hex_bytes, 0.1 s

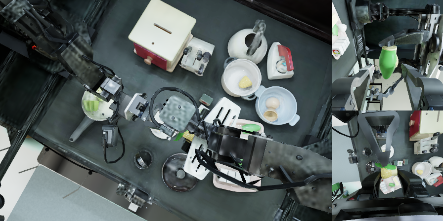R 62 485 9, -29 94 17, 51 0 86, 38. L 25 486 15, 84 2 -54, 2 -100 -1, 48. Camera 717, 0 99 12, 100 0 0

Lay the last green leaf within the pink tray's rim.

800800800800800800FFF800800800800800800371
